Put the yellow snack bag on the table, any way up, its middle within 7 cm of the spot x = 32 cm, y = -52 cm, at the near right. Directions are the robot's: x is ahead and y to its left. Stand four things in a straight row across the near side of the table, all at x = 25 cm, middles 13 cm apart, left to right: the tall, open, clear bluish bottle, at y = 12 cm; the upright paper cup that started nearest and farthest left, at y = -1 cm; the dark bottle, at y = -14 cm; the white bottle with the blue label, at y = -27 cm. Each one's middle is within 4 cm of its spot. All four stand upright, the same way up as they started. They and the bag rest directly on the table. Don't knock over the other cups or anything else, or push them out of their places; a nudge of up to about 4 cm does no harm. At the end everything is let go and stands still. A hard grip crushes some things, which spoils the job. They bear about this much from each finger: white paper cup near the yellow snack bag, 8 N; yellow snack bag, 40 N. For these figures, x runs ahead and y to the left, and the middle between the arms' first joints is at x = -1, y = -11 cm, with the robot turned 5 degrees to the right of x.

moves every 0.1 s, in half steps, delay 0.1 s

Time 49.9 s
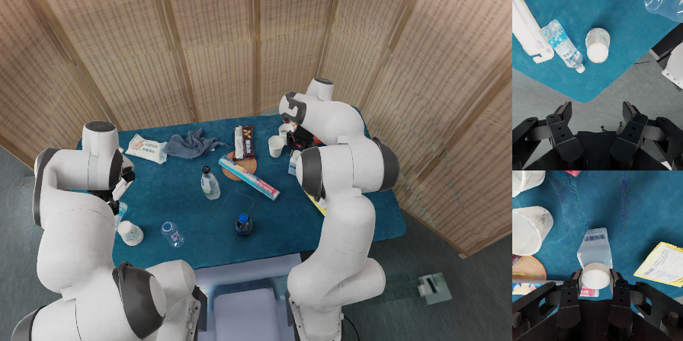C560 R541767422481594471584500446035e547647336 L375732348471590468573499431070e432635261

L503496494
L503496494
L503496494
L503496494
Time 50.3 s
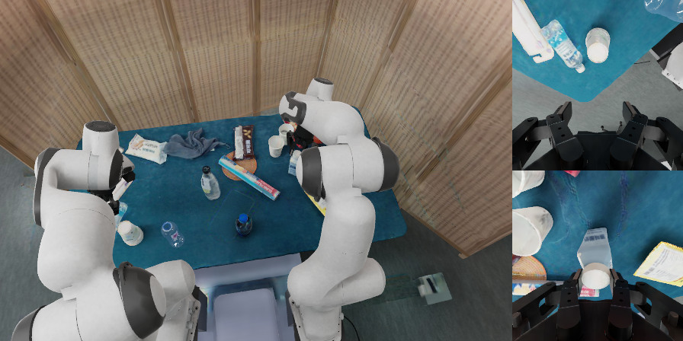C560 R541767422481594471584500445035e547647336 L375732348471590468573499431070e432635261

L503496494
L503498494
L503500494
L503502494
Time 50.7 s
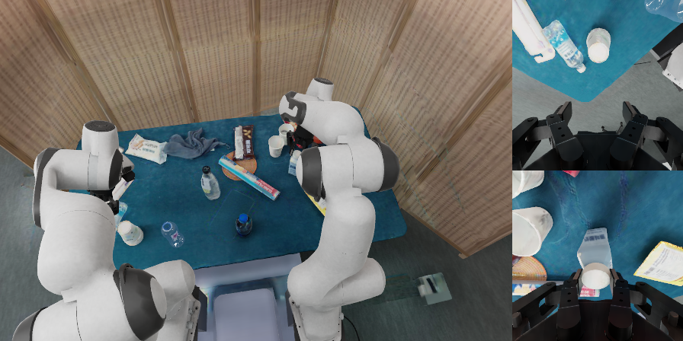C560 R541767422481594471583500445035e547647336 L374731349471591469573500431070e432635261

L503504494
L502504496
hold
hold
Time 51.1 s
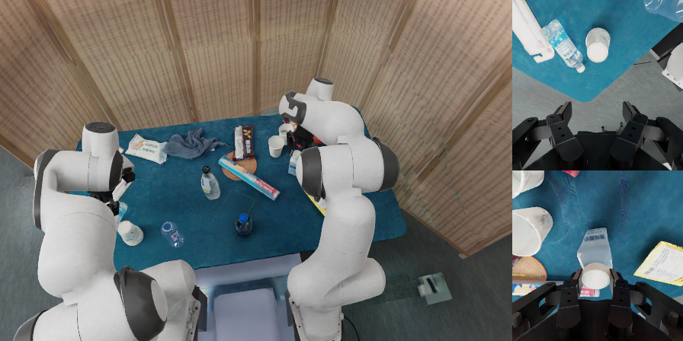C560 R541767422481594471583500445035e548646336 L375731348471591469573500431070e432636260

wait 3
R499460494
R495424487
R485402460
R476392433
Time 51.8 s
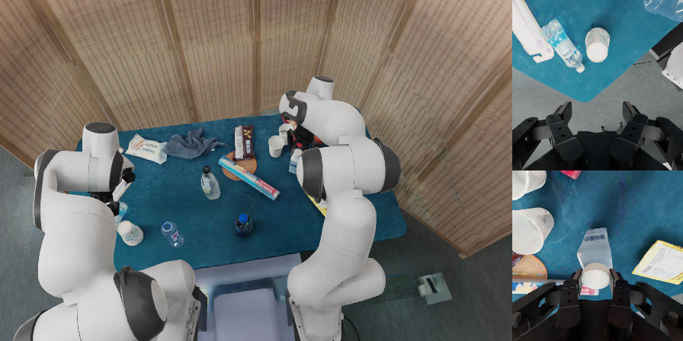C560 R541762422482594472583500445035e548645333 L375731348471591469573500431070e432636260

R466416408
R463448389
R465476385
R465494381
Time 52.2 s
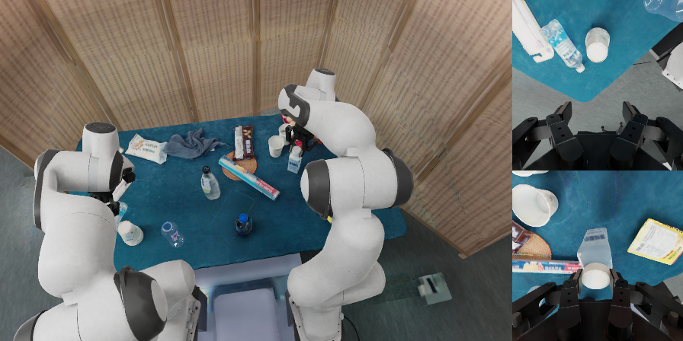C560 R538749413482594472583500445035e548638322 L375731348471591469573500431070e432636260

R465502385
R468506396
R468506398
R466504397
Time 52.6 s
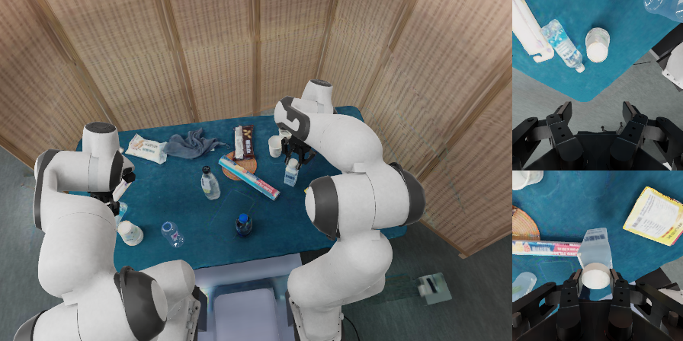C560 R533748398481594470584499445035e549634310 L375731348471591469573500431070e432636260

R467502402
R465502399
R464502397
R465502401
